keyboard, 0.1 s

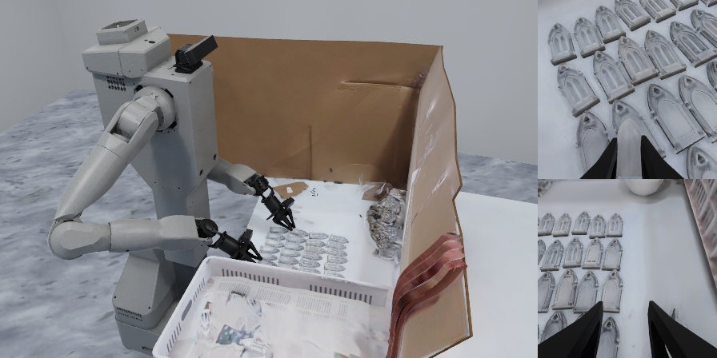R -39 1181 1215, 84 50 -18, -26 9 -96, 36. L 91 1249 1483, 63 64 -43, -63 9 -77, 18. Camera 1306, 0 56 83, 100 0 0

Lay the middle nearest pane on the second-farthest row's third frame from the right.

L> r2 s3 k1 x5
